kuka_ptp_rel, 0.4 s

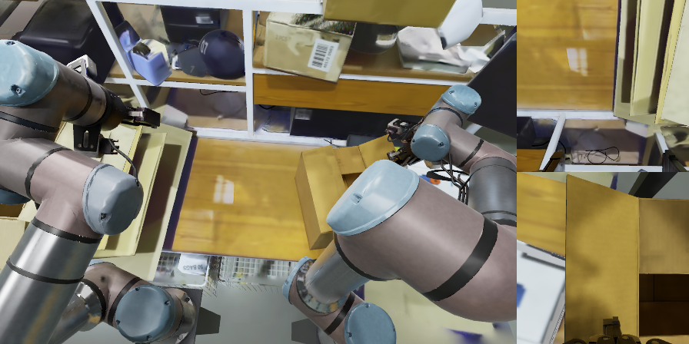R joints 54 -84 111 -113 -88 -47, 475 -410 300, -2 7 -100, -21 98 7, 0. L joints 71 -127 112 -102 -82 -16, 370 303 584, 48 -2 -88, 0 100 -2, 87. Camera -17 3 1090, 49 3 -87, 8 -100 1

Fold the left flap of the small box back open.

R: PTP_REL {A1 -2.32, A2 7.96, A3 -0.15, A4 13.75, A5 14.92, A6 -8.41}
R: GRIP(0.0)
